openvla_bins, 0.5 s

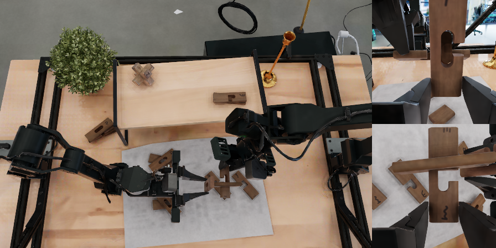R 106 111 803, -49 56 67, -86 -18 -48, 28. L 47 164 805, 100 2 8, 0 94 -33, 28. Camera 926, 1 -35 -94

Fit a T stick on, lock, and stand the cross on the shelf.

125 125 122 128 173 113 0 128 128 128 128 128 128 0
